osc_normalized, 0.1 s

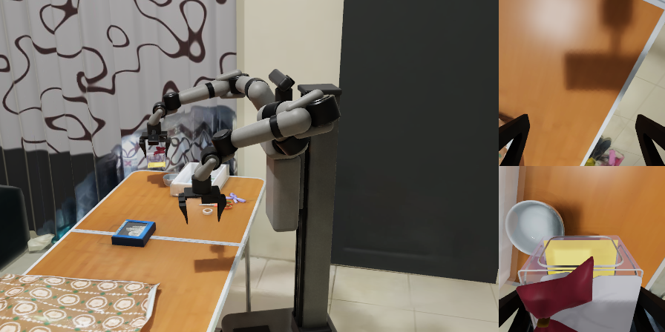R 474 -379 126, -1 0 -100, 100 -5 -1, 79. L 338 309 150, 0 -1 -100, -100 0 0, 89. Base. Camera 438 1741 838, -15 -93 -34, -99 16 0

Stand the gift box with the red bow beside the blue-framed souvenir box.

[-0.013, 0.167, 0.004, 0.003, 0.000, 0.009, -0.62, 0.003, 0.000, 0.003, 0.002, -0.003, -0.001, -0.98, 0.000, 0.000, 0.000]
